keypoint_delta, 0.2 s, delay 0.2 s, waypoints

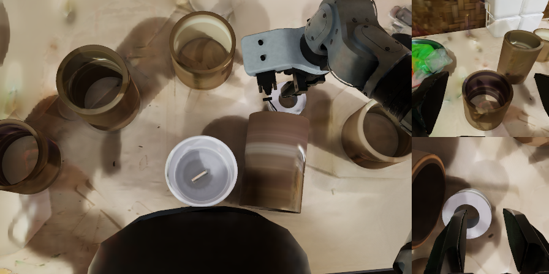R 112 660 195, -24 96 -11, -8 9 99, 32. L -279 529 30, 28 25 93, 96 -2 -28, 82. Camera 710, 0 99 17, 100 0 0

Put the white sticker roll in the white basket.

R503519500500498495499500503 L500500500
